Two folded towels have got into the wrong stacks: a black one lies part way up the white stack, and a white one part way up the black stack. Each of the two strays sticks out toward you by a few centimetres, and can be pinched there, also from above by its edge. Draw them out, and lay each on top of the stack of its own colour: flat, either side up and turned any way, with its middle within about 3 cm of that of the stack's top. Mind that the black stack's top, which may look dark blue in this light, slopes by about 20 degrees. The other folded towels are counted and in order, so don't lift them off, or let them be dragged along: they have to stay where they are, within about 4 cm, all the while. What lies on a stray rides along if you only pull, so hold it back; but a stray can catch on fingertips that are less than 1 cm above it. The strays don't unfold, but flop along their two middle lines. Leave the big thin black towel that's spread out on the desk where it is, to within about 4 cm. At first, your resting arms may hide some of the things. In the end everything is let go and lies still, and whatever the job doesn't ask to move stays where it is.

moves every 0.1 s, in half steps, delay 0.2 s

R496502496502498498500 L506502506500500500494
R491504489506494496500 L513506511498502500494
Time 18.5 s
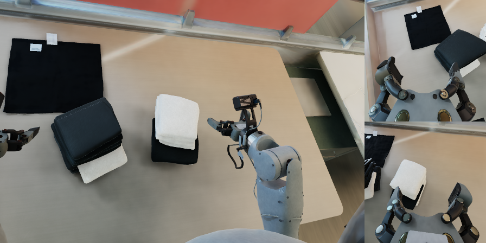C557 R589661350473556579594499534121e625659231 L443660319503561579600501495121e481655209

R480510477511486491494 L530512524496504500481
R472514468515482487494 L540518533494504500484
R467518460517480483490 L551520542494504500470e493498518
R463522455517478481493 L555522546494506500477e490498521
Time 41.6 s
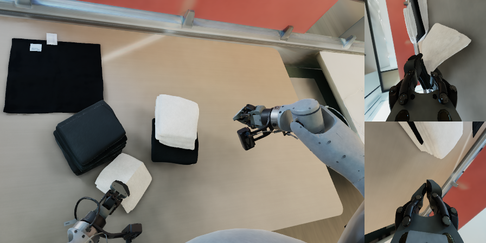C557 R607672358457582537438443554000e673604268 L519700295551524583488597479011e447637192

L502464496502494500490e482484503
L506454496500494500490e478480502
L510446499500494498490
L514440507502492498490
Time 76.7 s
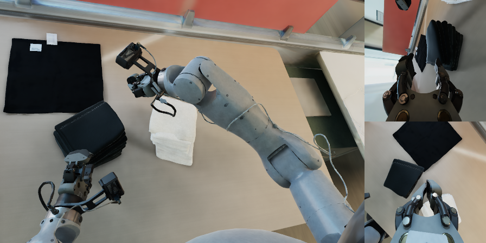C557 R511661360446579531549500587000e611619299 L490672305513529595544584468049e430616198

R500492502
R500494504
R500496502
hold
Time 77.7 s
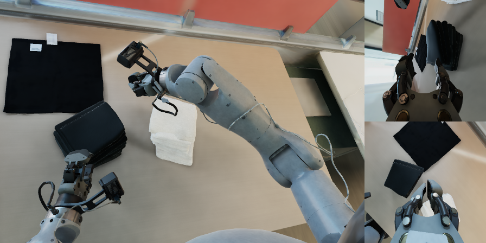C557 R512659360446578531549499587006e613619299 L490672305513529595544584468049e430616198

R556504498500506500500
R558504496500506500512
R567502493498508500512
R579502495498510498508
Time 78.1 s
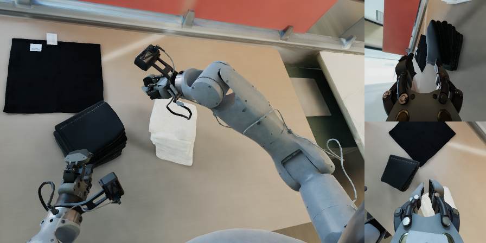C557 R523659360447578534553500585013e623620298 L490672305513529595544584468049e430616198

R552502498500506498500
R552502496500506500512e537512481
R565500494500508500512e546514473
R579502495498510498507
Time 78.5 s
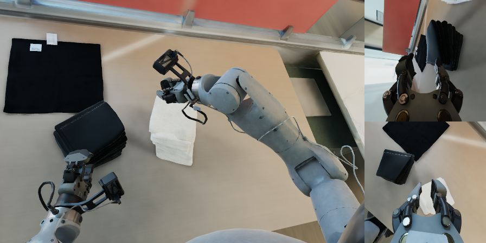C557 R535658359448578536557500582025e633621295 L490672305513529595544584468049e430616198

R552504496498506498500
R552502496500506500512
R563500494500508500512
R578500497500510500508
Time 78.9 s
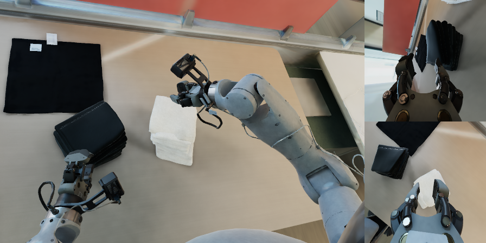C557 R546657358450578538561500579036e642622290 L490672305513529595544584468049e430616198

R552502496498506500500
R554504496498506498512
R563502492500508498512
R579500495500510498508
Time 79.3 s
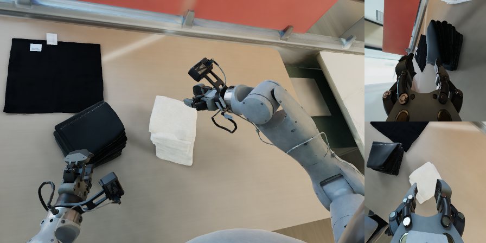C557 R558657357452578541565500576048e651621285 L490672305513529595544584468049e430616198

R552502496498506500500
R552502498500506500512e528498470
R563500492500508500512e537496462
R573502493500510498507
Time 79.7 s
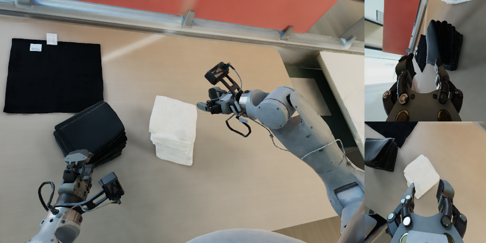C557 R570656357454578543569500573059e659618279 L490672305513529595544584468049e430616198

R552504496498506498500
R544504497498504498509
R540502497500504500509
R540502497500504500506
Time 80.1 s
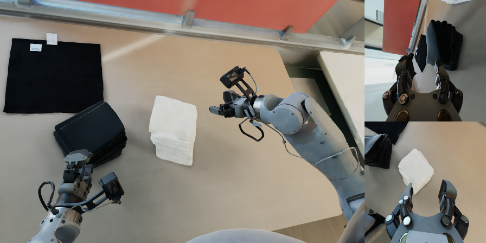C557 R581656356457578545572500569070e665616273 L490672305513529595544584468049e430616198

R532504494
R526502496498504498500
R518502497
R514502497
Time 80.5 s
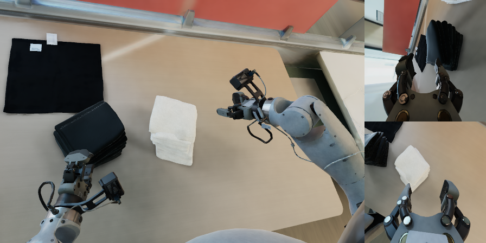C557 R588655355458578547574500567077e669613270 L490672305513529595544584468049e430616198

R514504497
R516502497500502500500
R516502497
R514502497
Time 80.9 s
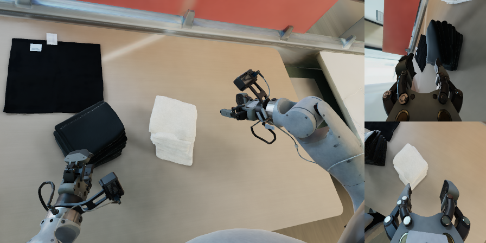C557 R591655355459578547575500566077e671612268 L490672305513529595544584468049e430616198

R506504498
R502504498
R500504498
R500504498
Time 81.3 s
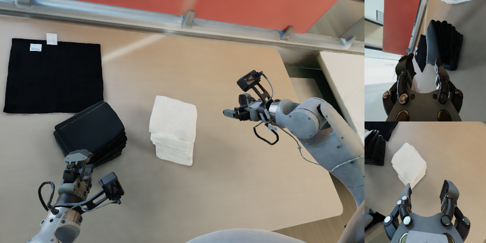C557 R593655355459578547575500566077e672611267 L490672305513529595544584468049e430616198

hold
hold
hold
hold
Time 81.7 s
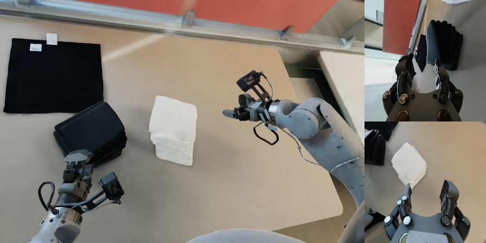C557 R593655355459578547575500566077e672611267 L490672305513529595544584468049e430616198

hold
hold
hold
hold
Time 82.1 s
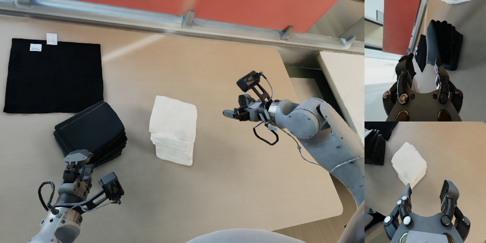C557 R593655355459578547575500566077e672611267 L490672305513529595544584468049e430616198

hold
hold
hold
hold
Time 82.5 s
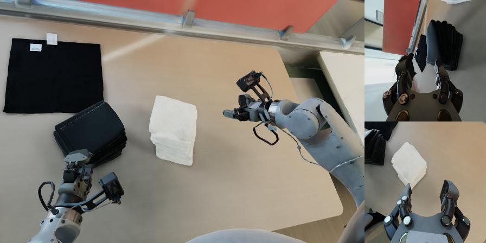C557 R593655355459578547575500566077e672611267 L490672305513529595544584468049e430616198

done
